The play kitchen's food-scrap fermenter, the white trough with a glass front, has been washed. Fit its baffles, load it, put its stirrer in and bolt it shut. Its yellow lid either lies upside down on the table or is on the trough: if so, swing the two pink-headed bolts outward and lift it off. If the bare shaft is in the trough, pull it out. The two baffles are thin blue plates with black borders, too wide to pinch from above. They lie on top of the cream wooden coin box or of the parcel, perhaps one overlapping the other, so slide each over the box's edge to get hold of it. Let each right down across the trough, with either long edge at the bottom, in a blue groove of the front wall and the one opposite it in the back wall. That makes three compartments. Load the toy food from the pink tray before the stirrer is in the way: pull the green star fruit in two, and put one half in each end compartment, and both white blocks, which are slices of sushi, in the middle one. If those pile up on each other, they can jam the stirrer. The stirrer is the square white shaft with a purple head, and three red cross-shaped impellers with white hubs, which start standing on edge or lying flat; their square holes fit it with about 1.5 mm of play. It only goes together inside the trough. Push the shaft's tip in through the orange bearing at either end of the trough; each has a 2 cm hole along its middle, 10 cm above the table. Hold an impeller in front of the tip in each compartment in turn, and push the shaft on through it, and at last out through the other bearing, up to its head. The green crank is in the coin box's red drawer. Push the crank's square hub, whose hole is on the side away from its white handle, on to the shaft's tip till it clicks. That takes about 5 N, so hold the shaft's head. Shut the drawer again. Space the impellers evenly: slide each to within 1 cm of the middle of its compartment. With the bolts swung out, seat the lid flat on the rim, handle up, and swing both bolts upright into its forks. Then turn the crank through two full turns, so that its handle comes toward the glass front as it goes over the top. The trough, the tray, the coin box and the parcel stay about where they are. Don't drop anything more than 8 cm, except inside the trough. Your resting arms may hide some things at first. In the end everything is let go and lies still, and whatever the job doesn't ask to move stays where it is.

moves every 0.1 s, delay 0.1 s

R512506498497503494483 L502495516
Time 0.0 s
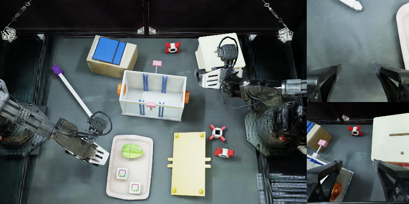C568 R541731372461565565408472473063 L436762303483597519410477537063

R524512497494506489483 L505489532499498500500
R539520495488508483490 L509480553498496499500
R548524493484509480500 L510474565498496499500
R547526496482508482500 L511472571498496499500
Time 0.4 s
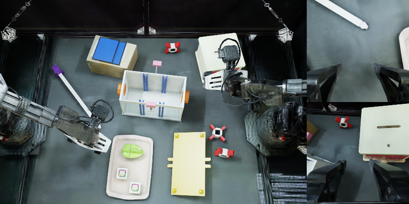C568 R551736371475576560403486479047 L438759315482597517410477536063

R541526497482506486500 L512472571498496498500
R525526503488504493500 L515470570498496497500
R512525507493503497500 L516469571499496497500
R503517505497501499500 L517468572499496497500
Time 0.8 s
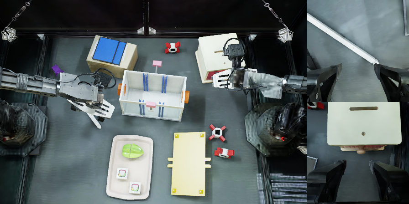C568 R563745371492588547401498486046 L439751340480597513408476532063

R501508503 L517469573499496497500
R501503501 L519472572499496498500
R501502501 L522474573499496498500
L532479569499496498500
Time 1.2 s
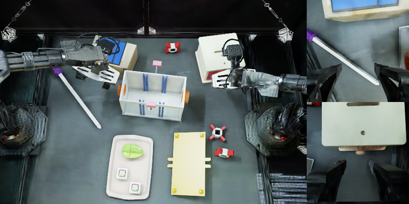C568 R563748372492588546401498486046 L444742365480597510407478528063

L540483567499496498500
L546488559499497498500
L548491552500497498500
L535497537500498497500
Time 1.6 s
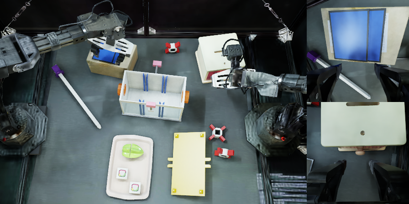C568 R563748372492589546401498487046 L456739387479598506405478524063

L521502526
L508504516501500497500
L502505510502500497500
L501500506502501497500
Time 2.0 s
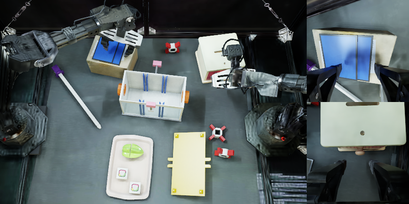C568 R563748372493589546401499487046 L462742395479598505405478523063

L501499505
L500498505
L500499504
L500499504
L500499504
L500498505
L500498505
L499499505
L498499505501500499500
L496499505
L495498506500500500500
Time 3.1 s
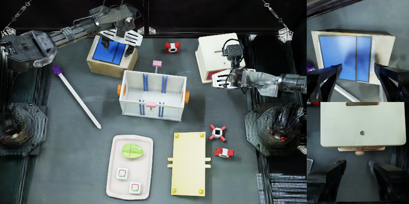C568 R563748372493589546401499487046 L462743395480598506405479524062

L494498507
L493498508
L490498509
L487497511
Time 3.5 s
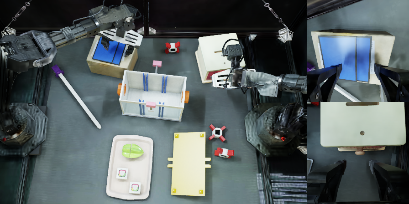C568 R563748372493589546401499487046 L462743395480598505405480525062

L483496512
L481496513
L482495512
L483496511
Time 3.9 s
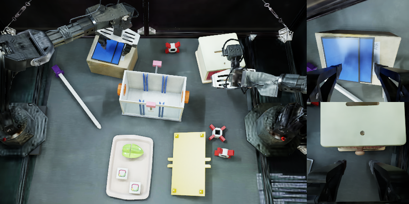C568 R563748372493589546401499487046 L459743397481598505405480525063

L484495510
L485494509
L486495509
L487494508502499499500
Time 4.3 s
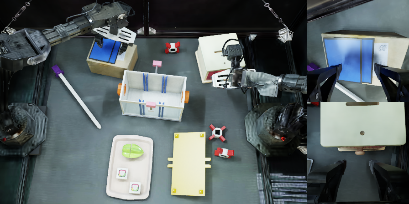C568 R563748372493589546401499487046 L456743398480598505405480524063

L487494509
L488494508
L489494507
L490494507
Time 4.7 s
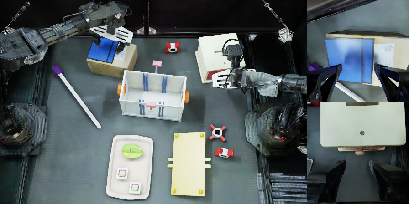C568 R563748372493589546401499487046 L454743398480598505405480524063

L490494507
L491493507
L492493507
L492493507
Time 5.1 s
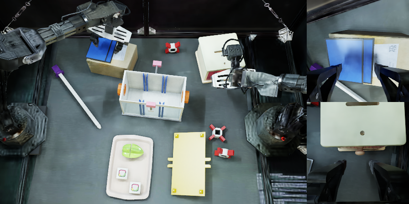C568 R563748372493589546401499487046 L452743399480598505405479524063

L491493507
L491492507
L492492507
L492492507
